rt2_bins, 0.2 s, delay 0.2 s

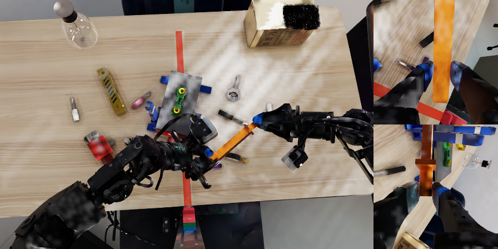R 286 -175 154, 24 81 -54, 20 50 84, 14. L 210 -72 119, 0 -73 -68, -79 -42 45, 20. Camera 154 1 750, 22 -2 -98, -5 -100 1

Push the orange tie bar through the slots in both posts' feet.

0 128 128 129 128 128 128 255 128 128 128 128 129 128 170
